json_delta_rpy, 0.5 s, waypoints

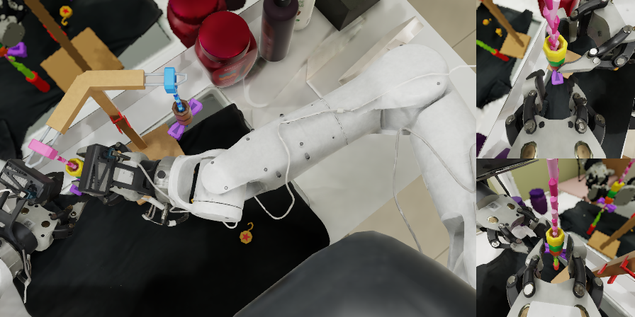R 483 114 242, 70 68 -21, 70 -72 0, 41. L 470 150 216, 31 -73 -60, -93 -37 -2, 41. Camera 211 -7 980, 17 -13 -98, -61 -79 0

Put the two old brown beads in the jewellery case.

{"right": {"position": {"x": -12.8, "y": -12.3, "z": -0.2}, "grip": 0.35}, "left": {"position": {"x": -6.6, "y": 16.4, "z": -1.0}, "grip": 0.35}}
